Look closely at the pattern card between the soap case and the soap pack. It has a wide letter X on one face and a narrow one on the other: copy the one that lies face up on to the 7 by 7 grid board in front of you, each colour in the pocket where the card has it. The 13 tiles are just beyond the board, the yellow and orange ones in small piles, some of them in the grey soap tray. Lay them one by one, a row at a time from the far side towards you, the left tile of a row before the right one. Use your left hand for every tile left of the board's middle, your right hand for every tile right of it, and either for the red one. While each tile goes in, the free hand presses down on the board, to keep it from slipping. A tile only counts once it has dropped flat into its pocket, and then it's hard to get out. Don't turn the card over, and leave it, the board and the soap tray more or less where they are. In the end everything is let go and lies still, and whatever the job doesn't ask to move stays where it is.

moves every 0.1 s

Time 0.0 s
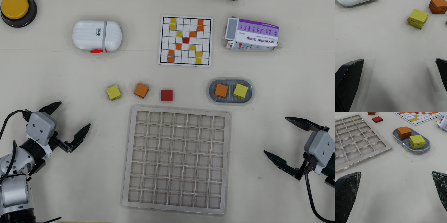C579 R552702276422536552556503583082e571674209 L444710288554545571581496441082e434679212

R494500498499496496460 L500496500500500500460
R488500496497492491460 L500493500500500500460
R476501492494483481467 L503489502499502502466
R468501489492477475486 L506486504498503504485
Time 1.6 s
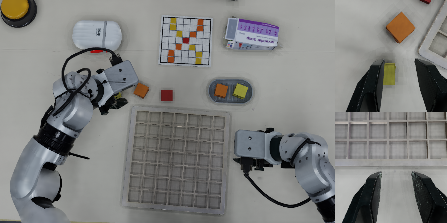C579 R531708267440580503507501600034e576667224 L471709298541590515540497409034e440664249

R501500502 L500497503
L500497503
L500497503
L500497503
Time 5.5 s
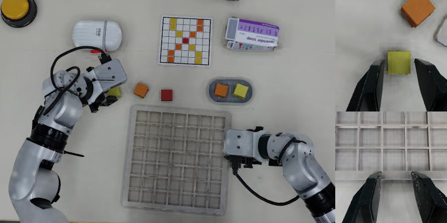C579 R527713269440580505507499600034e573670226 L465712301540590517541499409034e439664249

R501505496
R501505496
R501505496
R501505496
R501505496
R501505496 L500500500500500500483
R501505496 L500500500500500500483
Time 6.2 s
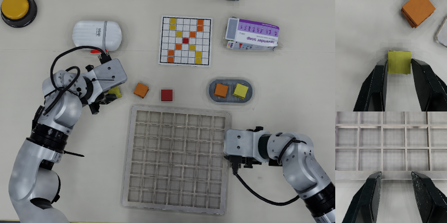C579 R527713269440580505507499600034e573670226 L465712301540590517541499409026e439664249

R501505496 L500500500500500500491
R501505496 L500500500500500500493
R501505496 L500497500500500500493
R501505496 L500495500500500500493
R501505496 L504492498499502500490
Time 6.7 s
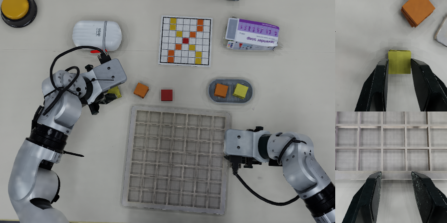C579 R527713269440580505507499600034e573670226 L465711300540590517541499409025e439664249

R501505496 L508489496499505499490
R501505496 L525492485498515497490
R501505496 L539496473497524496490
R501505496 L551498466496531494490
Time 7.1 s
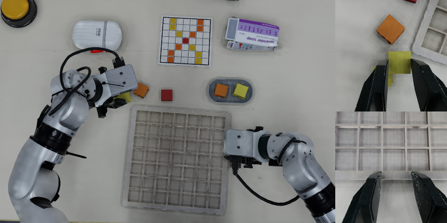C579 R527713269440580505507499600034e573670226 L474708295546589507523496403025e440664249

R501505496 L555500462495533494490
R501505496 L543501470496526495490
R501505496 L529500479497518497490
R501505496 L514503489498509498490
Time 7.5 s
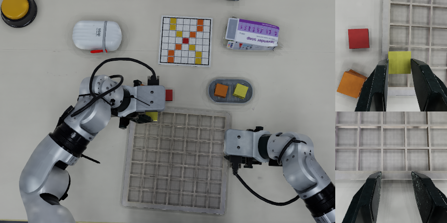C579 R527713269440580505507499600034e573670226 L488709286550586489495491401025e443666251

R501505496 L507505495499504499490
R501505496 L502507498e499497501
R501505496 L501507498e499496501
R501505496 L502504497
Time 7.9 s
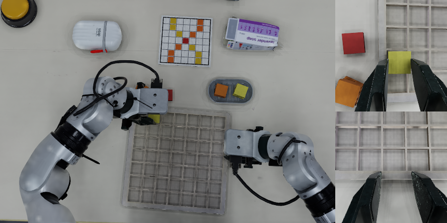C579 R527713269440580505507499600034e573670226 L489711286550586488493491401025e444665251

R501505496 L502502498
R501505496
R501505496
R501505496
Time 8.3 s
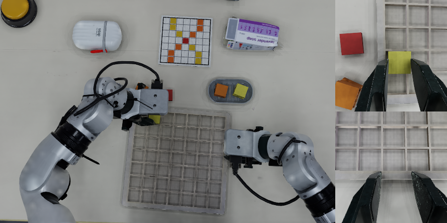C579 R527713269440580505507499600034e573670226 L489711286550586488492490401025e444665251

R501505496
R501505496
R501505496
R501505496
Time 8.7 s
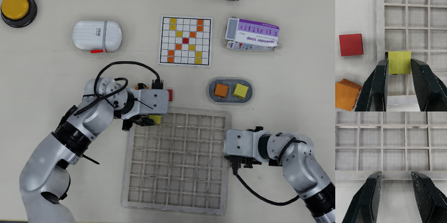C579 R527713269440580505507499600034e573670226 L489711285550586487492490401025e444665251

R501505496 L501500500
R501505496 L502501499
R501505496 L502503499
R501505496 L502504499
R501505496 L502505499
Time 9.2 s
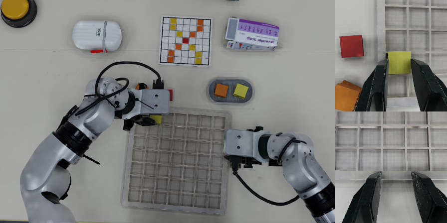C579 R527713269440580505507499600034e573670226 L489712286550585488492490401025e444665251

R501505496 L501505499
R501505496 L500504499
R501505496 L499504499
R501505496 L499503500
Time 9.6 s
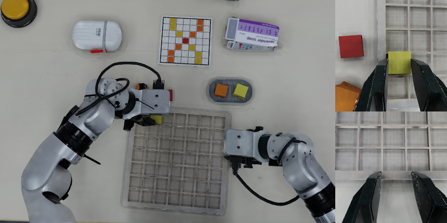C579 R527713269440580505507499600034e573670226 L489712286551585488492490401025e444666251

R501505496 L499503501
R501505496 L498502502
R501505496 L498501503
R501505496 L498501502
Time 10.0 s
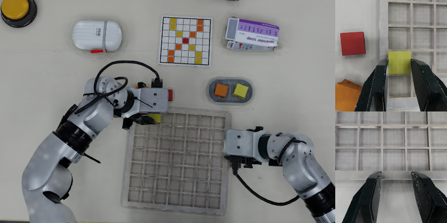C579 R527713269440580505507499600034e573670226 L489713286551585487493490401025e444666252

R501505496 L499501501
R501505496
R501505496
R501505496
R501505496
R501505496
R501505496
R501505496
R501505496
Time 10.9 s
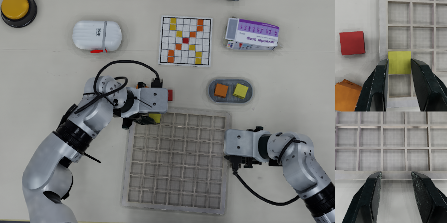C579 R527713269440580505507499600034e573670226 L489713286551585487492490401025e445666252

R501505496 L500500501500500500514
R501505496 L499500501500500500510
R501505496 L500496500500501500505
R501505496 L500494499
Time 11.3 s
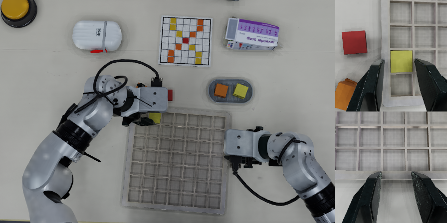C579 R527713269440580505507499600034e573670226 L488713287550585488492490401034e444665251

R501505496 L496491495501500499500
R501505496 L492491490501500498500
R501500496 L479493475504499494500
R501494496 L469495463505500491500
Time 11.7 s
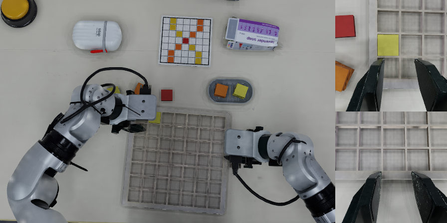C579 R527713269440580505507500600034e573670227 L481712281551585490494492400034e437665246

R500486503498502498500 L474495466506501491500
R499478512499502498500 L489493479507503491500
R496480534498506495500 L498496491505502494500
R497486551497509492500 L500499497502501496500
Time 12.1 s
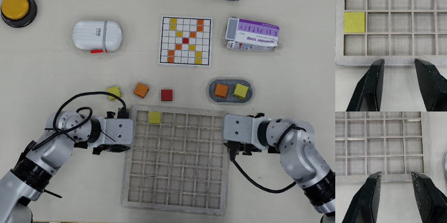C579 R525705279444582508511497599034e571668235 L475712274557582495492499400034e428665235

R498498561494512490500 L502499499
R502507561493514488500
R505512546494511490500
R508513530495508492500
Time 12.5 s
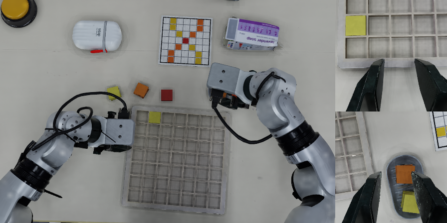C579 R523705299454588511524500597034e560664252 L476712274558581495491500400034e428665235

R507510513497504495500
R503506505499501497500
R501502501
hold
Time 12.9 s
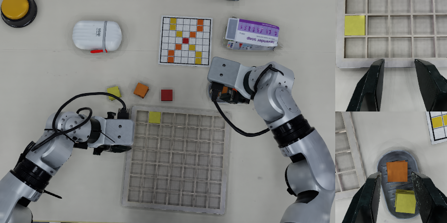C579 R525707301457590511527502596034e557664254 L476712273559581495492499400034e428665235

hold
hold
hold
hold
R499499502
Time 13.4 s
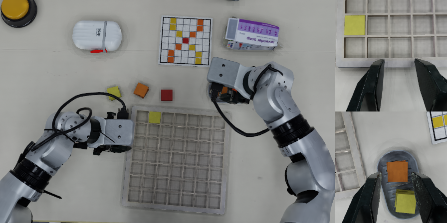C579 R525707301457590510526501596034e557664254 L476712273559581495492499400034e428665235

hold
hold
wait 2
R499501501
R499503501 L499500499
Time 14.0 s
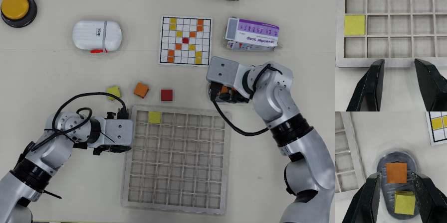C579 R524707301457590510526501597034e557664254 L475712273559581495492499400034e428665235

R499506501 L499502499
R500508501 L500503499
R501508500 L501505500
R501508499 L501508500
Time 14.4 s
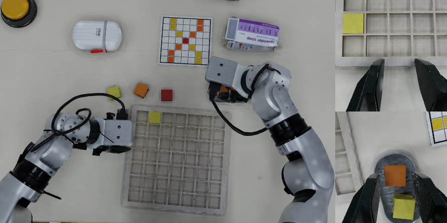C579 R524709302457590511526501597034e556664254 L475712273559580495492499400034e428665234

R501506499 L500508500
R501504499 L500508499
R501503498 L500505499
R501502498 L500504498
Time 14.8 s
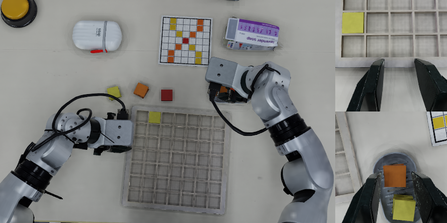C579 R524710302457590511526501597034e556664254 L476714273560580495492500400034e429666234

R501503498 L500504498
L500504498
L500504498
L500504498
L500504498
L500504498
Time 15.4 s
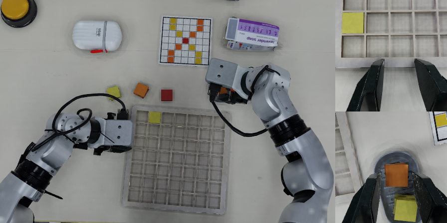C579 R524710302457590510526501597034e556665254 L476714273560580495492500400034e429666234

R500500500500499500483 L500504498
R500500500500500500483 L500504498
R500500500500500500491 L500504498
R501500500500500500493 L500504498
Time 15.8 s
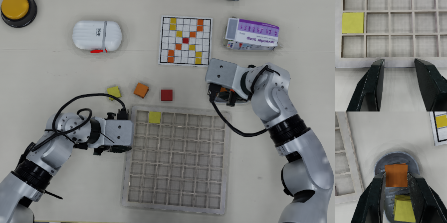C579 R524710302457590510525501597024e556665254 L476714273560580495492500400034e429666234

R501497500500500500493 L500504498
R500494501500500500493 L500504498
R497491495500498501490 L500504498
R493489489499497502490 L500504498
R483492470497491506504 L500504498
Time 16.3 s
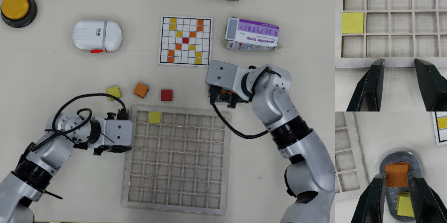C579 R524709299457590509523502597024e558665252 L476714273560580495492500400034e429666234

R474496453495486509500 L500504498
R473496455496486509490 L500504498
R476495466497488507490 L500504498
R487500482498494504504 L500504498
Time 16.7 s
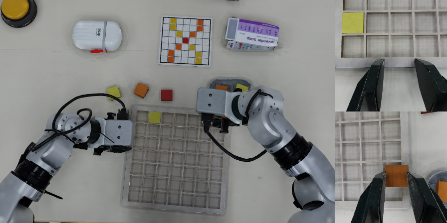C579 R516708285449586498508508599024e561668248 L476714273560580495492500400034e429666234

R494505492499497503500 L500504498
R498508497499499502490 L500504498
R498507499 L500504498
R498505499499500501504 L500504498
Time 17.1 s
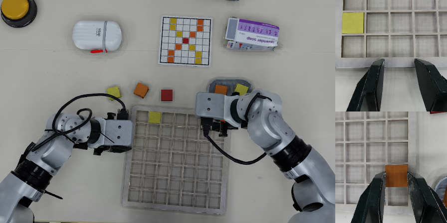C579 R516710284448585496506509599024e561669247 L476714273560580495492500400034e429666234

R498502499 L500504498
R498501498500500500490 L500504498
R498501498 L500504498
R498501498500500501504 L500504498
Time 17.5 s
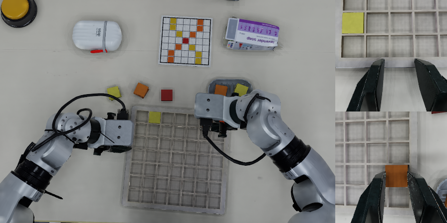C579 R516711283448585496507509599024e561669247 L476714273560580495492500400034e429666234

L500504498
R499500500500500501490 L500504498
L500504498
R499499501500500500504 L500504498
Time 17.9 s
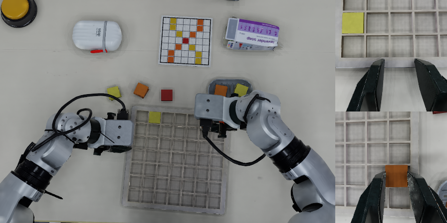C579 R515711283448585496506509599024e561670247 L476714273560580495492500400034e429666234

L500504498
R500500500500500500490 L500504498
L500504498
R499501500500500500504 L500504498
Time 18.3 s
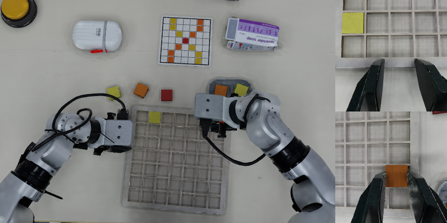C579 R515711283448585496506509599024e561670247 L476714273560580495492500400034e429666234

R498503500 L500504498
R499505500500501500490 L500504498
R500505500 L500504498
R501504500500500499504 L500504498
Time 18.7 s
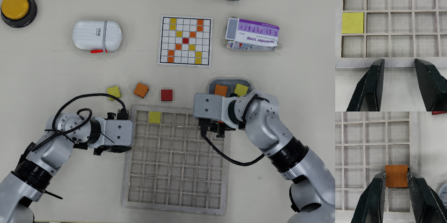C579 R515712284447585496507509599024e561670246 L476714273560580495492500400034e429666234

R501503500 L500504498
R502502500499500500490 L500504498
R502502502 L500504498
R502501503500500500504 L500504498
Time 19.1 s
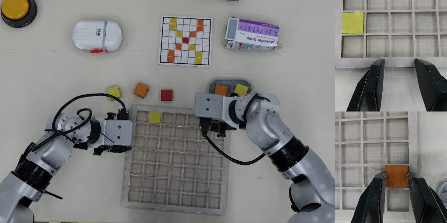C579 R515712284447585496507509599024e560670247 L476714273560580495492500400034e429666234

R503500504 L500504498
R503500502500500500490 L500504498
R503500501 L500504498
R502500501500500499504 L500504498
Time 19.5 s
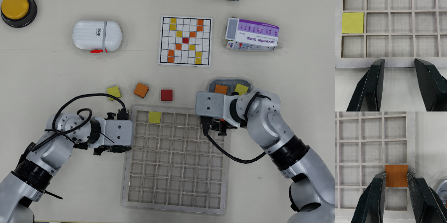C579 R516713284447585496507509599024e560670247 L476714273560580495492500400034e429666234

R502500501 L500504498
R502500501501500499490 L500504498
R502500501 L500504498
R501500501500500500504 L500504498
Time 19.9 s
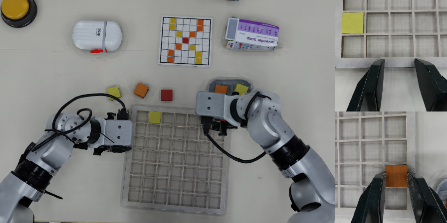C579 R516713284447585496507510599024e560670247 L476714273560580495492500400034e429666234

L500504498
R501500500500500500490 L500504498
L500504498
R501500501500500500504 L500504498
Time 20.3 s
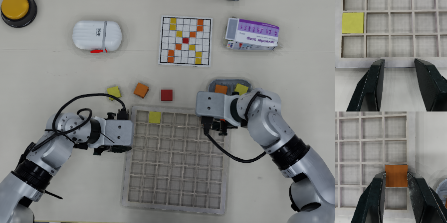C579 R516713284447585495507510599024e560670247 L476714273560580495492500400034e429666234

R501500500500500500514 L500504498
R501500500500500500510 L500504498
R500497500500500500505 L499504498
R499494500 L499504498
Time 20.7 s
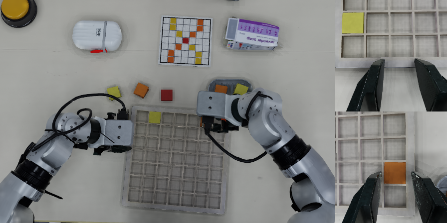C579 R517712285448585496508509599034e561670246 L476714273560580495492500400034e429666234

R502491495501500501500 L500504498
R505490489502500502500 L500504498
R515493470505500505500 L499500498
R523496456507499508500 L500496498
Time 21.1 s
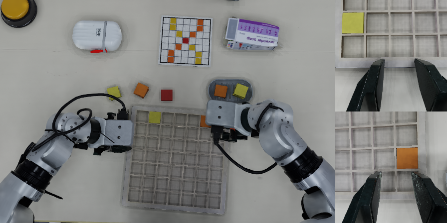C579 R523712277447585499510508599034e567670240 L475713273560580495492500400034e429665235

R519495462508498508500 L497489505499496503500
R508492477509497507500 L496483513500493503500
R501495491506498505500 L490483533499483506500
R499500496503499503500 L484487549498474508500
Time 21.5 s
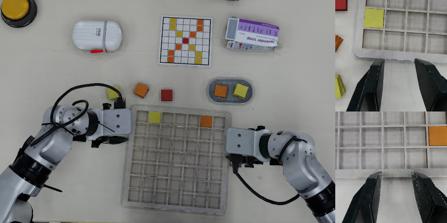C579 R527711269442581504508500600034e574669227 L473709281555583502505499400034e430663238

R497501500 L478494558497469510500
R498502498 L475501557497468511500
R499502497 L479506541497476510500
R499502497 L483508525498484507500
